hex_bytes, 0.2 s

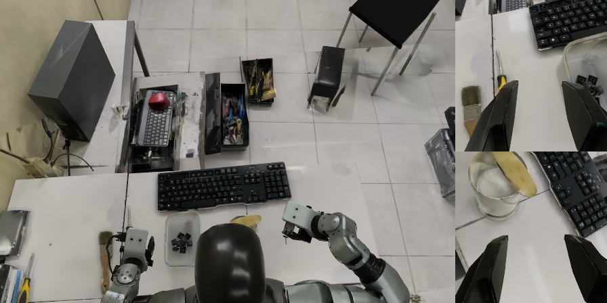R 161 896 244, -52 81 28, 38 -7 92, 50. L -228 932 211, 1 65 76, 99 12 -12, 38. Camera 1085, 0 89 45, 100 0 0

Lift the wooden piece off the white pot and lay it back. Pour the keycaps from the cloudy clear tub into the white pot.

85D7E58738777987406747EC83C85883D7DC8068B8
